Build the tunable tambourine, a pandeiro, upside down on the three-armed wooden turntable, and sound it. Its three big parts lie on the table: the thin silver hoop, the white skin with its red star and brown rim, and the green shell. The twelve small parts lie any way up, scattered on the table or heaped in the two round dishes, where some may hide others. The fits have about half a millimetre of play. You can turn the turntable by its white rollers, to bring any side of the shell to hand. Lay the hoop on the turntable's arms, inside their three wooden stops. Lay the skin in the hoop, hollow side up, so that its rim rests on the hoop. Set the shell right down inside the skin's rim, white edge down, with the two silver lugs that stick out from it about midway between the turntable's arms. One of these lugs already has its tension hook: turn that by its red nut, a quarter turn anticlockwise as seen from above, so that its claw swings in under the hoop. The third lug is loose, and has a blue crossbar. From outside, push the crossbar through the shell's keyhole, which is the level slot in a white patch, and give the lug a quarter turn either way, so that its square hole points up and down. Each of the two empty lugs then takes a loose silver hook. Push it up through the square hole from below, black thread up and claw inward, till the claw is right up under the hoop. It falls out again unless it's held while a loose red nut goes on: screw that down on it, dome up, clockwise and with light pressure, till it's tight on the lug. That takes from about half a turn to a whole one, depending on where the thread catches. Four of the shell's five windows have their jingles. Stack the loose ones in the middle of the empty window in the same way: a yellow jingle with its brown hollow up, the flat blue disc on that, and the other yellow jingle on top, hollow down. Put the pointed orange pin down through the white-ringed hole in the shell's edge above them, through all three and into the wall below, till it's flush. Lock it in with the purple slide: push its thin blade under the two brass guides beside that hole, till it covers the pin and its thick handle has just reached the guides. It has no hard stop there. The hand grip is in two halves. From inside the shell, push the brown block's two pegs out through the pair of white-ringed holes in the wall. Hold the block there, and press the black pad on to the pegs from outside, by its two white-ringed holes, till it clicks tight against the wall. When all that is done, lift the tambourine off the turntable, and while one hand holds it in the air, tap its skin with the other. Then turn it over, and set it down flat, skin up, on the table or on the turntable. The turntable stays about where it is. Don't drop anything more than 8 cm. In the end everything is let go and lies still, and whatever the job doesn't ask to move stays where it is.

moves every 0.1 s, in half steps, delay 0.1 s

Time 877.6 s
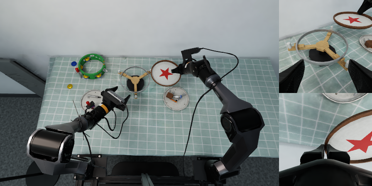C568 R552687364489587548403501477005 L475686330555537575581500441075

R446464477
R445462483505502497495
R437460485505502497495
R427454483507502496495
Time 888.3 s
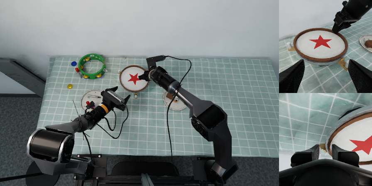C568 R511695360487586549402498478026 L475686330555537575581500441075

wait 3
R500504500
R500506500
R502506499
R502508499
R504506500
R507502501
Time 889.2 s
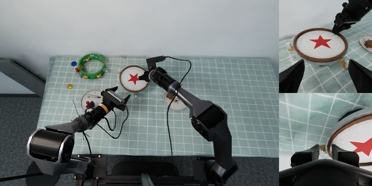C568 R511696359487586549403498477026 L475686330555537575581500441075

R508500502
R508498502
R508496502
R507496501
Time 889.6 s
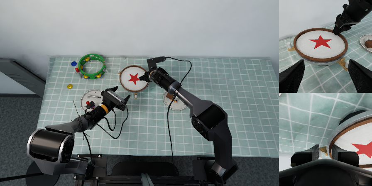C568 R512697359487586549403498478026 L475686330555537575581500441075

R510496501
R510496501
R510496501
R508496502
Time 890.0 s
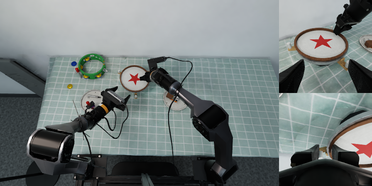C568 R512697359487586549403498478026 L475686330555537575581500441075

R508496502
R507496501
R508496502
R508496502
R507496501
R505496502
R505498502
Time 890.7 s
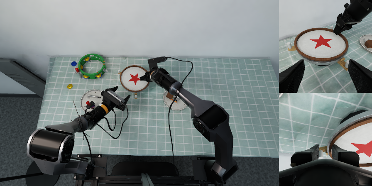C568 R513696359487586549403498478027 L475686330555537575581500441075

hold
hold
hold
R495478498503496501509 L489500513502496515500
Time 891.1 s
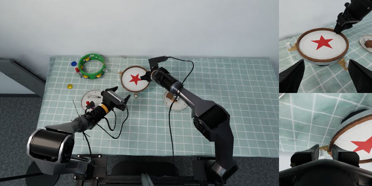C568 R513696359487586549402498478027 L475686330555537575581500441075

R492456498504494503509 L475502525505490529500
R496440480511484512496 L461502542504484541460
R498434460516476521495 L455500550504482544460
R506446440517474523500 L455498550499482539473
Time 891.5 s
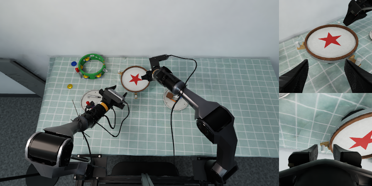C568 R514690357484585551404498473030 L471687334545543578583513445052

R510460431516476521500 L457498547497484536492
R510468428515480519500 L461496545494486531500
R512472427516482516500 L459496546491486530500
R514474426516484516500 L457494547489484526500
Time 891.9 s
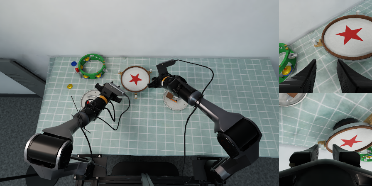C568 R518684345470579553409492460029 L463687341529552581583529452035

R516476425517486514500 L454496549487484526500
R518478426517488514500 L450502550481484524500
R518478426518490513500 L448506551476486523500
R518478426518490513500 L447508550474486519500
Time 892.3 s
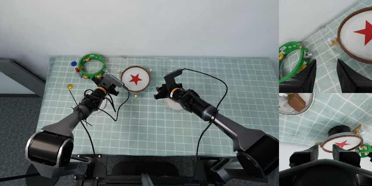C568 R523681332462573556412491453029 L456685349515560579582538456035

R517478424519490514500 L448510547472488516500
R516478422523488512500 L450510546470490512500
R516478422524488514500 L452510545469494510500
R516478422526488513500 L457512542468500504500
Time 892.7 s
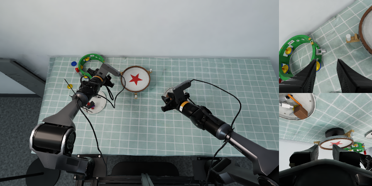C568 R529678320456566561415492447029 L448685357504571571582538457035

R516478422527488515500 L461514540467502498500
R517478427528488514500 L467516535468504495500
R515476432528490514500 L474518528468508492500
R514476442527490515500 L481520520471512489500
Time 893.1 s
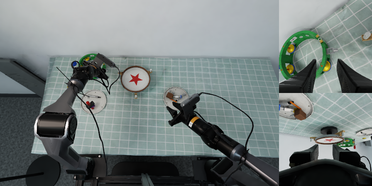C568 R533676306448554566420496440029 L441686365504581558581531451035

R512478452524492514500 L487518514475514489500
R508480461520494512500 L491516509480512488500
R500484475514496508500 L496518509480516484500
R497488490508498507500 L498520508479518482500
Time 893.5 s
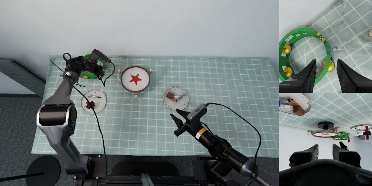C568 R536674298443544569423500436029 L437689367512587548580520443035

R496492500504500507500 L500520504479520482500
R494492501503500505500 L503520501485516485500
R493492499 L508520498489514488500
R496494500 L508520498491512489500
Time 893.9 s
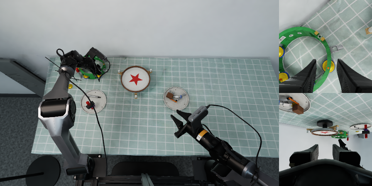C568 R536673297442542570423500436029 L436692369522590538576508436035

R497494502 L508520498492510490500
L508516498493508492500
L508508498496506493500
L506504499497504495500
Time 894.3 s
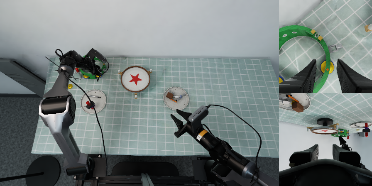C568 R536672298442540570423500436029 L436695369527590535574504433035

L506500499498504497500
L506500499
L506502499
L506502499
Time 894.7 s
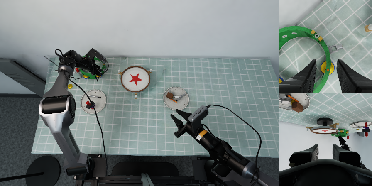C568 R536672298441540570423499436029 L436695369528590534573503432035

hold
hold
hold
hold
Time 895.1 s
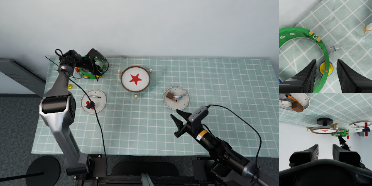C568 R536672298441540570423499436029 L437695369529590533573502431035

L500510500
L500520500
L500526500
L501528497
L499528498
L500524500
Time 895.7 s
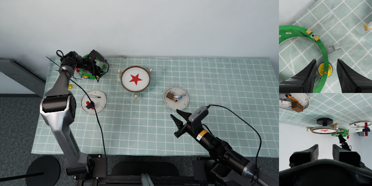C568 R536672298441540570423499436029 L437698368530590533572501431035

L500524500
L500524500
L499520498
L499514498
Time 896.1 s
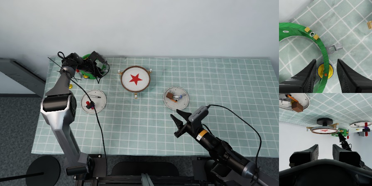C568 R536672298441540570423499436029 L437701368530590533572501431035

L499510498
L502508499
L500508500
L500506500
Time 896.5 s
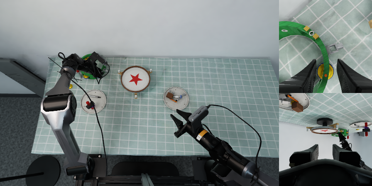C568 R536672298441540570423499436029 L437702368530590533572501431035

hold
hold
L500500500499500498480
L500500500499500498480
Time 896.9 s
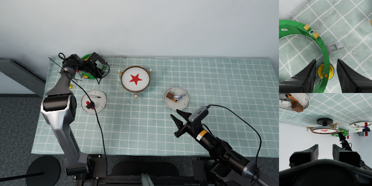C568 R536672298441540570423499436029 L437702368529590533573502431030

L500500500499500498490
hold
hold
hold
L500496500500500500485
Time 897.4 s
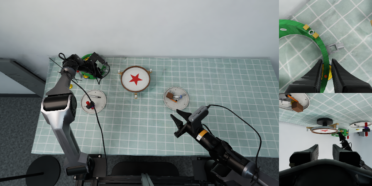C568 R536672298441540570423499436029 L437703368530590533573501432015

L501496502503500501485
L501498502503500501491
L500498500500500500491
L499498498500500500491
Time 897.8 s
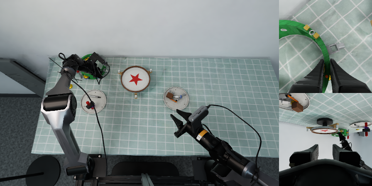C568 R536672298441540570423499436029 L437703368530590533573501431010

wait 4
L501476493
L500452488
L521426479501502497491
L537402475503502496491
L553406475
L566422475504502500491
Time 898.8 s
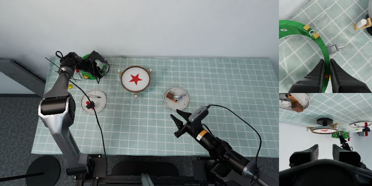C568 R536672298441540570423499436029 L441694364533589530572497431010

L570440473503502498491
L571448472
L571450475502500499491
L572450476
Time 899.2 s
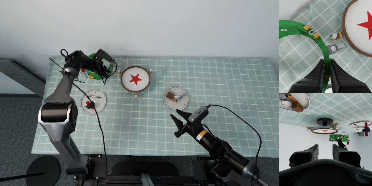C568 R536672298441540570423499436029 L453686359535589529571495430010

L574452477504500500491
L575456474
L573458475506500499491
L575458479506500499491
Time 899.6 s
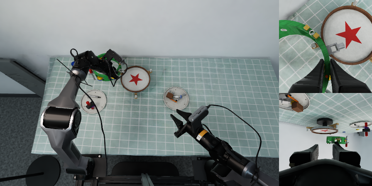C568 R536672298441540570423499436029 L466681354536589527570493429010

L574458482508500498491
L574458484508500498491
L575460483508498498491
L578462484508498498491
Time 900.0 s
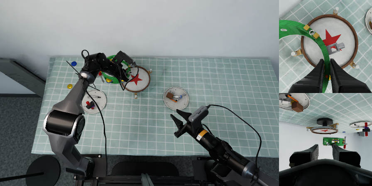C568 R536672298441540570423499436029 L479677348538589525569491428010

L579460486511498499491
L578462489511498496491
L571464493513498495491
L563468497513498495491
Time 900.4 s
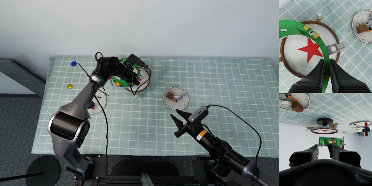C568 R536672298441540570423499436029 L491676343539589524569489428010

L551470501511498496491
L538470506512498498491
L526480511512500498491
L518490515512500498491
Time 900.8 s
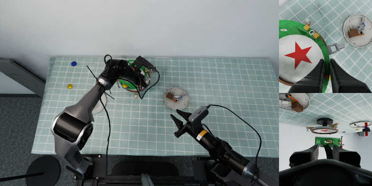C568 R536672298441540570423499436029 L499675340540588524568488428010

L513496516511498496491
L512500514510500497491
L513504511508500498491
L515504510508500498491
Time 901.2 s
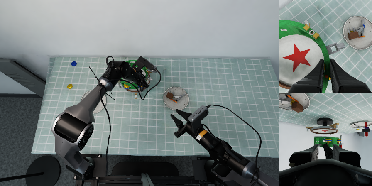C568 R536672298441540570423499436029 L501676340541588526569489428010

L516504509508500498491
L515500510508500498491
L511496512507500496491
L507490512507500496491
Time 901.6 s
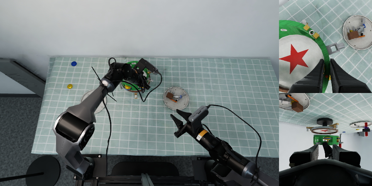C568 R536672298441540570423499436029 L502678340541588526569489428010

L507490512508500498491
L505488513508500498491
L503488514508500498491
L504490511508500498491
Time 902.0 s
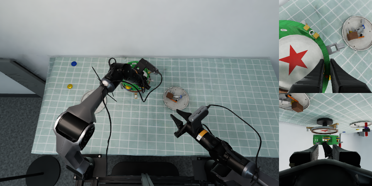C568 R536672298441540570423499436029 L503678340541587526569489428010

L503492510
L501494506
L501494502
hold
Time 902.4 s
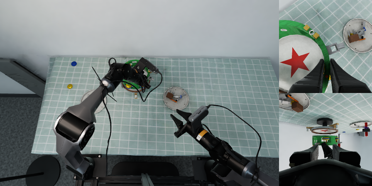C568 R536672298441540570423499436029 L503678341542586528569490428010

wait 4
L498506501
L496514500500502500491
L496520500
L495528498
L496528500
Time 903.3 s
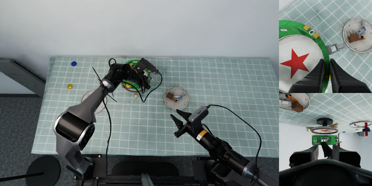C568 R536672298441540570423499436029 L503678341543586529567491427010

L495528503
L495526503
L495524503
L495522503
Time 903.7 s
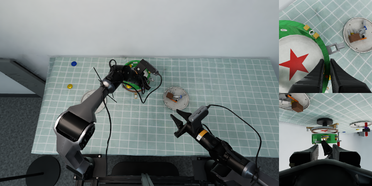C568 R536672298441540570423499436029 L503680341543585529567491426010

L494522506
L491522505
L492522507
L490524508
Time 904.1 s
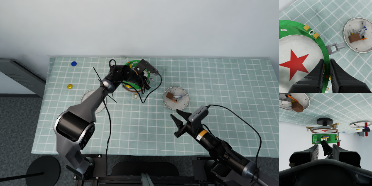C568 R536672298441540570423499436029 L503680342543585529567491426010

L490524508
L494526506
L496528505497500504491
L497530502498500505491
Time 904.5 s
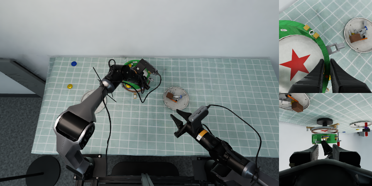C568 R536672298441540570423499436029 L503680342543585529567491426010

L498532501500498504491
L497536502501498506491
L498536501501498506491
L498536497499498507491
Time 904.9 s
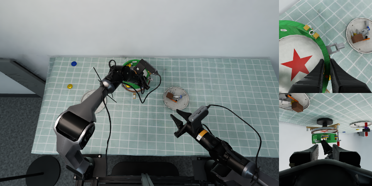C568 R536672298441540570423499436029 L503681343543585531567494426010

L498536497499498507491
L499536494499498507491
L499538494499498507491
L498538492498498508491
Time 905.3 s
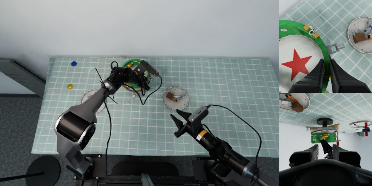C568 R536672298441540570423499436029 L503682343541585534567497425010

L498540492498498508491
L496538493497498506491
L496538493496498505491
L496536493493498504491
